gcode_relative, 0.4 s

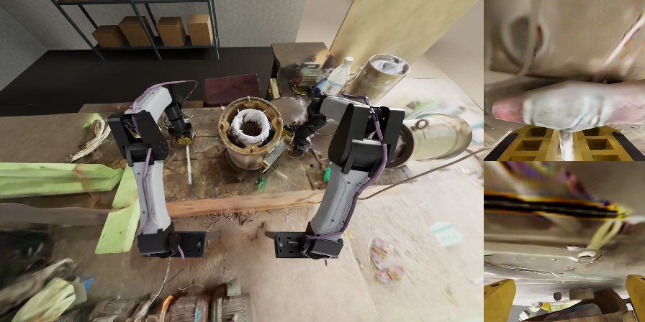R 409 -213 23, -10 54 -84, -99 -16 1, 94. L 432 267 18, -28 -5 -96, 23 -97 -1, 11. Camera 55 -16 575, 44 2 -90, 0 -100 -2

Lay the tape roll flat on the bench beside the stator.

T2 G91 G1 X9.5 Y10.4 Z1.8 A0.0 B-0.3 C15.9 S0.0
